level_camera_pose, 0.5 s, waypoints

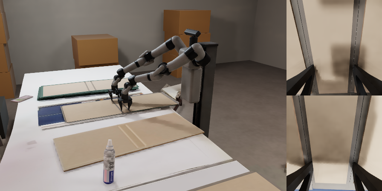R -249 815 2136, 1 100 -2, -92 0 -38, 57. L -145 808 1902, 0 100 0, 94 0 35, 57. Camera 829, 0 34 94, 100 0 0
R438704784501600498408500462057 L464702726500600500594500535057

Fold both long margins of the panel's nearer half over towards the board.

R446692790507600495403505475062 L472691724493600502597506524062
